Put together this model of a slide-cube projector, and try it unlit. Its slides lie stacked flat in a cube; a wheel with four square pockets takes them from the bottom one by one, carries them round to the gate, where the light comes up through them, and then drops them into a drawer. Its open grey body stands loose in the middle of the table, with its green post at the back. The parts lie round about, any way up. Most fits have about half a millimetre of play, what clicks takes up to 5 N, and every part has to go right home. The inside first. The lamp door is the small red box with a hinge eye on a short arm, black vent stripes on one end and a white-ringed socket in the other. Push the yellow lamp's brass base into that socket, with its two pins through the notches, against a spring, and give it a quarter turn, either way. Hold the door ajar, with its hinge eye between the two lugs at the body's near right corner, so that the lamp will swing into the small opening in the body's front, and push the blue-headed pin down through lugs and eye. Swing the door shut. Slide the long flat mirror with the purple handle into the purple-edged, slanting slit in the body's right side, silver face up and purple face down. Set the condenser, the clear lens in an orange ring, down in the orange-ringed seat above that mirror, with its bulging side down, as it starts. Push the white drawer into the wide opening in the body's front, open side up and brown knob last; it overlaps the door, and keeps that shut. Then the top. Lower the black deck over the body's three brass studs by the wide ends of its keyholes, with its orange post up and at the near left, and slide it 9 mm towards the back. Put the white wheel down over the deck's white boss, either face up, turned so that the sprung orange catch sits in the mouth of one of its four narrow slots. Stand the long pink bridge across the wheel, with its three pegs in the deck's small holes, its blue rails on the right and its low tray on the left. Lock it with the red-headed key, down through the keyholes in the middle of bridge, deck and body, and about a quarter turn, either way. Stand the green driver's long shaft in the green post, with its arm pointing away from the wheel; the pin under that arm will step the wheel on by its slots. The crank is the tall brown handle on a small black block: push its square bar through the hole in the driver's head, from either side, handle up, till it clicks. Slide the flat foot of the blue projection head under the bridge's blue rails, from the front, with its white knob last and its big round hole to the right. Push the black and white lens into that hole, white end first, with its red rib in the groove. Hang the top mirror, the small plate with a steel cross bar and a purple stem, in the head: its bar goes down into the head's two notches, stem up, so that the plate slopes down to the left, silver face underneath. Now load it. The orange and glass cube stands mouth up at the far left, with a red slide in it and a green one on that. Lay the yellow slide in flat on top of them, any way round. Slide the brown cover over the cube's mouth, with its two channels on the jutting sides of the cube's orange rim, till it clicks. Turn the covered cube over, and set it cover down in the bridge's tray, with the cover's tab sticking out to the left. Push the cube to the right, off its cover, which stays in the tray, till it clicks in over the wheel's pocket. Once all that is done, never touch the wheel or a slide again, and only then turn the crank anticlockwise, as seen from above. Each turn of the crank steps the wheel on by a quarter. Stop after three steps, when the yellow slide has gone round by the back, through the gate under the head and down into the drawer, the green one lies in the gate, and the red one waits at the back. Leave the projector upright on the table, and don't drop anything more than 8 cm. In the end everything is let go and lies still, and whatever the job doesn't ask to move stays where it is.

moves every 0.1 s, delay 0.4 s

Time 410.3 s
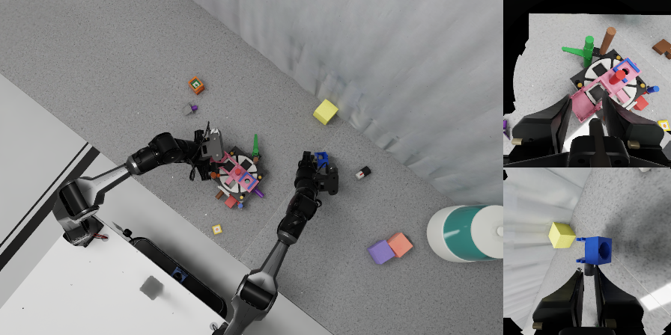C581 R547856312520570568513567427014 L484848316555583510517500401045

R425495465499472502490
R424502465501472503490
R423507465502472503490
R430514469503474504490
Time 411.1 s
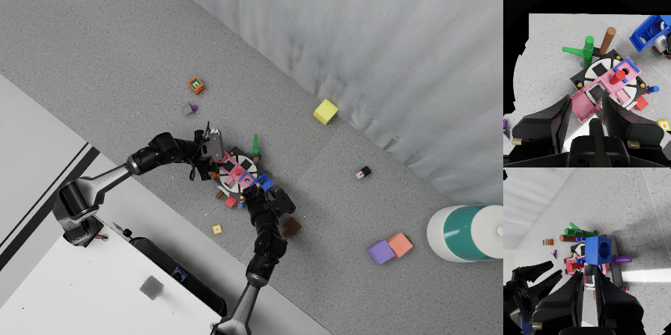C581 R503846288482569570553567448013 L484848316555583510517500401045

R487516501497497506490
R488511502497497507490
R488509501497497507490
R488510501497497507490
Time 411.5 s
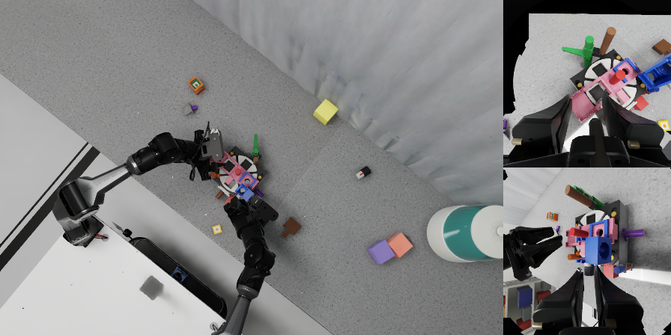C581 R494850283475566571559568457013 L484848316555583510517500401045

R489510501496497507490
R490510500496497506490
R492509499497497504490
R495504500498498503490
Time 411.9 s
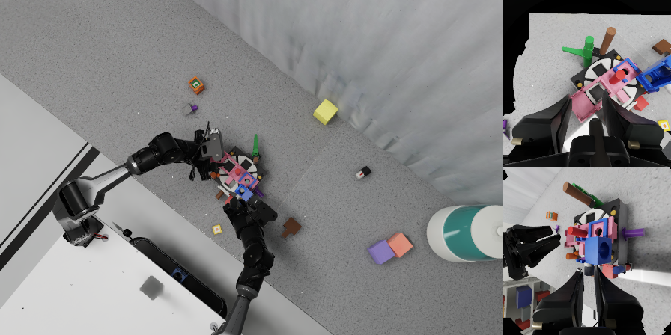C581 R494850284474565571559569458013 L484848316555583510517500401045

R497501500
hold
hold
hold
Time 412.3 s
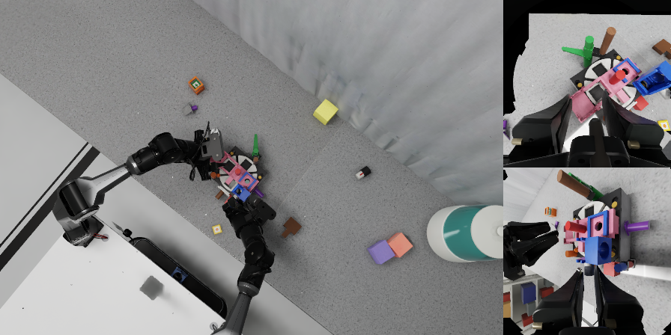C581 R492853284470566569557570457013 L484848315555583510517500401045

hold
hold
hold
hold
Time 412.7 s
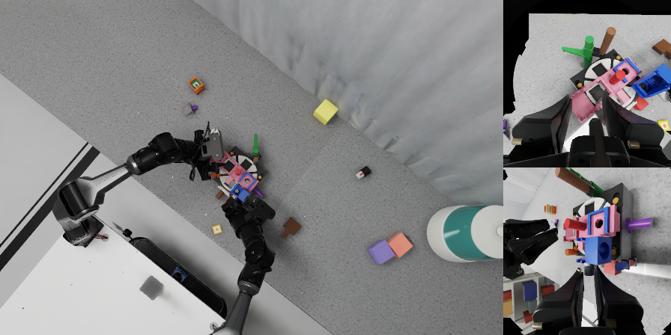C581 R491853284469566568556571457013 L484848315555583510517500401045

R502501501
R503501503501501499490
R504501503
R504501503
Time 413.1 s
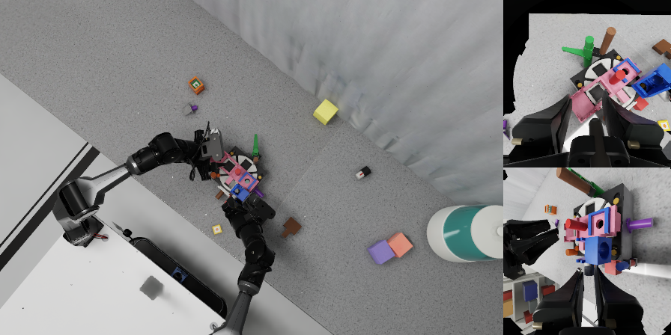C581 R491853284469566568556571457013 L484848315555583510517500401045

R504501503
R504500503
R504499503
R504499502
R504499502
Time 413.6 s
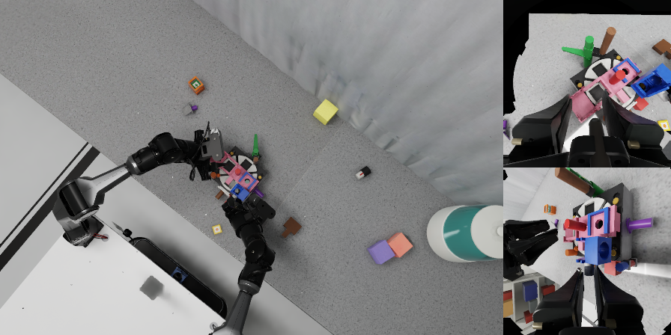C581 R491853284469566568556571457013 L484848315555583510517500401045

R503499502
R503500501
hold
hold
hold
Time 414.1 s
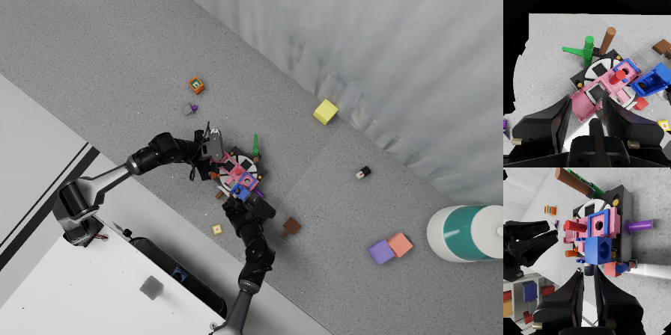C581 R492853285469566569556571457013 L484848315555583510517500401045

hold
hold
R500502500
R500504500
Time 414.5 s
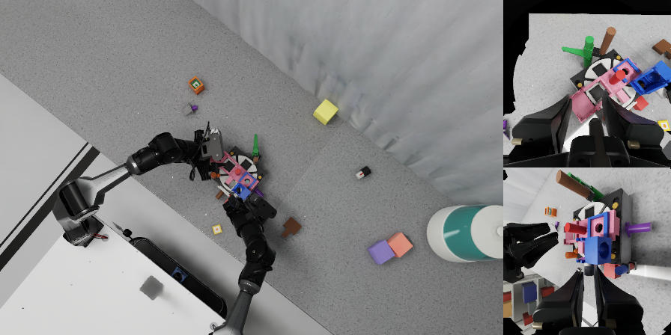C581 R493853285470566569556571457013 L484848315555583510517500401045

R500504500
R500505499
R499504499
R499503499
R499503499
R499503499
R499502499
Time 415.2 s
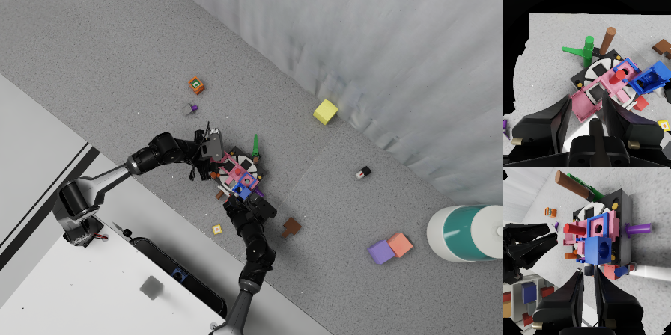C581 R493854285470566569557571458013 L484848315555583510517500401045

hold
hold
hold
R499501500500503501490
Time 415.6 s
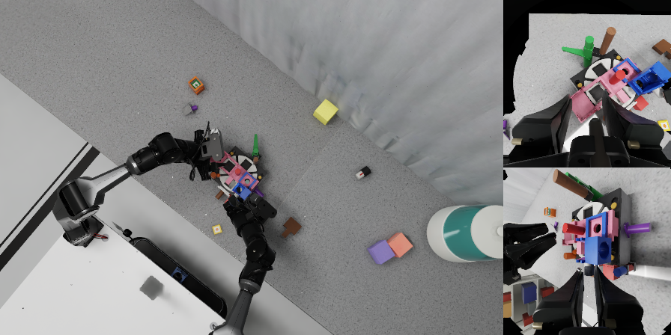C581 R493854285470566569556571457013 L484848315555583510517500401045

R498501501501507501490
R497501501501510501490
R497501501501511501490
R499500501500508501490
R501500502500504500490
R502500501
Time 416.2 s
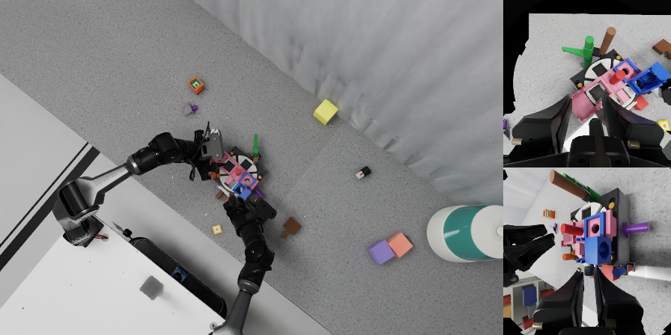C581 R493855285474565571554571455013 L484848315555583510517500401045

R502501501
R501501502
R500501503
R499501503
